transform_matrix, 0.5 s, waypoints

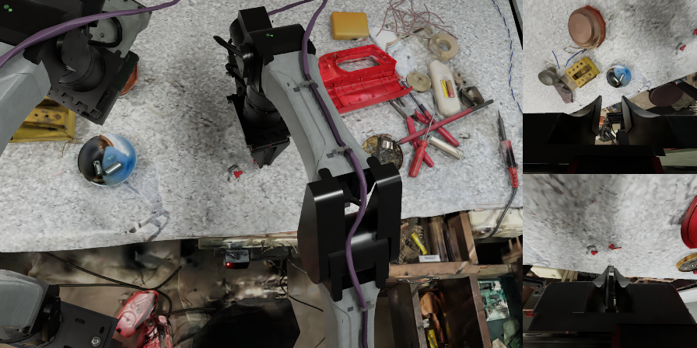R 344 -7 55, -2 -2 -100, 57 -82 1, 10. L 285 243 177, 35 2 -94, -19 -98 -9, 40. Camera -2 -3 843, 37 -1 -93, 28 -95 13
right matrix: 0.823 0.567 -0.022 0.344 0.567 -0.823 -0.025 -0.007 -0.032 0.008 -0.999 0.055; gripper: 0.010
left matrix: 0.915 -0.193 0.354 0.285 -0.213 -0.977 0.017 0.243 0.343 -0.091 -0.935 0.177; gripper: 0.040

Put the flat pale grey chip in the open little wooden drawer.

right matrix: 0.806 0.517 0.288 0.330 0.497 -0.855 0.146 -0.198 0.322 0.025 -0.947 0.073; gripper: 0.007
left matrix: 0.915 -0.193 0.354 0.285 -0.213 -0.977 0.017 0.243 0.342 -0.091 -0.935 0.177
